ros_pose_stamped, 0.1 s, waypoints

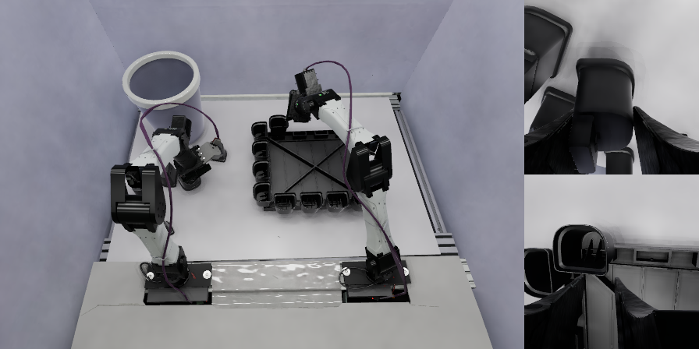R 538 -70 135, 60 24 -76, 1 -96 -30, 30. L 331 297 73, 14 -15 -98, -88 -47 -5, 49. Camera -169 45 960, 49 0 -87, -2 -100 -1
right_pose: {position: {x: 0.5376, y: -0.0699, z: 0.1353}, orientation: {x: -0.937, y: 0.042, z: -0.315, w: 0.143}}
right_gripper: {position: 0.0297}
left_pose: {position: {x: 0.3305, y: 0.2972, z: 0.0727}, orientation: {x: 0.853, y: -0.512, z: 0.099, w: 0.028}}
left_gripper: {position: 0.0489}

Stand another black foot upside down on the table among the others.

right_pose: {position: {x: 0.5511, y: -0.0678, z: 0.1206}, orientation: {x: -0.931, y: 0.045, z: -0.336, w: 0.136}}
right_gripper: {position: 0.0305}
left_pose: {position: {x: 0.3173, y: 0.3002, z: 0.0570}, orientation: {x: 0.858, y: -0.507, z: 0.076, w: 0.042}}
left_gripper: {position: 0.0059}
